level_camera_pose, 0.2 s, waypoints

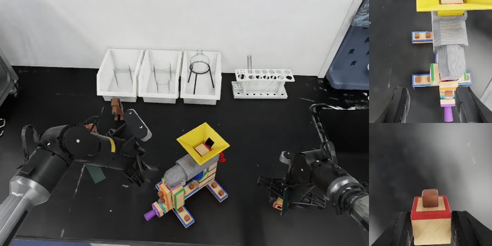R 266 690 307, 0 100 7, 92 2 -38, 31. L -89 532 333, 51 80 32, 55 -1 -83, 40. Camera 766, 0 76 65, 100 0 0
R567673327500600507592502462031 L478633333551580532555499417040

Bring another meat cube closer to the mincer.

R562673324500600506586503450000 L474641328552579532555498416040
